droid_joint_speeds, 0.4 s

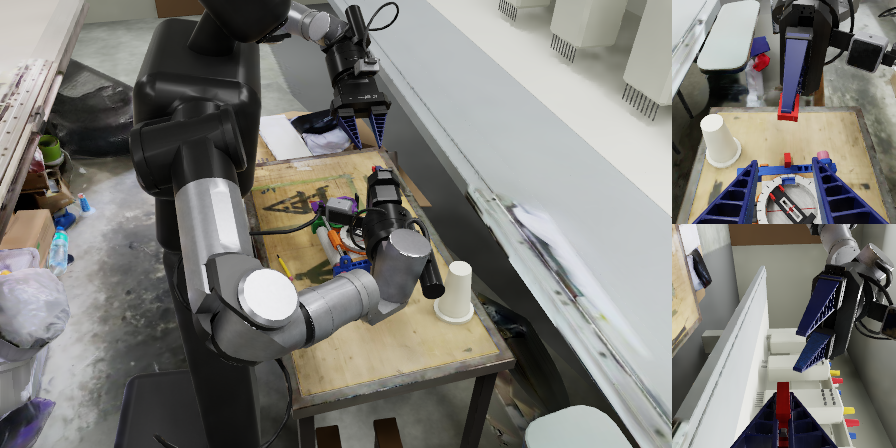R joints -20 -69 30 -111 -161 51 76, 301 -58 300, -1 100 0, 0 0 100, 8. L joints -42 80 -31 -133 118 36 124, 297 12 320, 11 -90 -41, -99 -15 7, 39. Camera 113 -981 905, 9 78 -62, 99 -12 0

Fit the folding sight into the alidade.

[0.03, 0.04, -0.06, 0.00, 0.08, 0.02, 0.07, 1.00, 0.75, -1.13, 0.47, 0.54, 0.22, 0.57, 1.24, 0.61]
